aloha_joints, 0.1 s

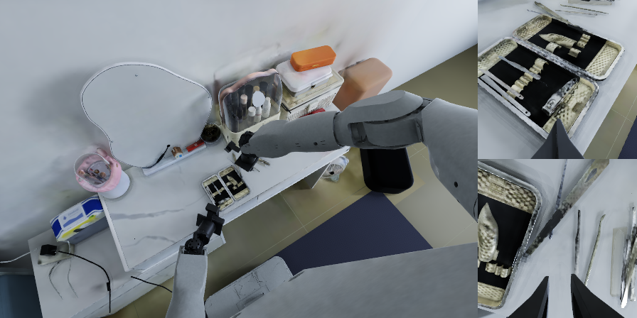R joints -51 -35 100 63 -88 -45 -12, 541 -215 50, 3 2 -100, 45 -89 0, 19. L joints -5 9 -28 -64 -6 -8 23, 442 -27 23, 54 -69 -49, -79 -62 0, 0. Torso joints -52. Base. Head -28 62. Camera 181 27 966, 40 -22 -89, -49 -87 0
[-0.082, 0.163, -0.480, -1.121, -0.102, -0.131, 0.395, 0.00, -0.895, -0.603, 1.747, 1.103, -1.529, -0.781, -0.217, 0.21, -0.052, 0.000, 0.000, 0.000, -0.489, 1.083]

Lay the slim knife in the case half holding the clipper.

[-0.082, 0.163, -0.480, -1.121, -0.102, -0.131, 0.395, 0.00, -0.884, -0.614, 1.709, 1.070, -1.461, -0.784, -0.162, 0.22, -0.052, 0.000, 0.000, 0.000, -0.489, 1.084]
